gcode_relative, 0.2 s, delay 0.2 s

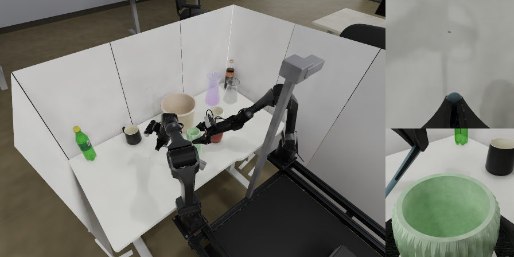R 288 77 175, 43 84 -33, 88 -47 -6, 72. L 327 240 184, 30 8 -95, 54 -83 10, 2. Camera -351 527 1049, 57 -39 -72, -57 -82 0

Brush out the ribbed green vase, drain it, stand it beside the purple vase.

T1 G91 G1 X0.4 Y-2.4 Z1.4 A0.7 B0.9 C2.6 S31.7
T2 G91 G1 X4.4 Y-6.7 Z23.5 A1.1 B-3.1 C-2.3 S0.0
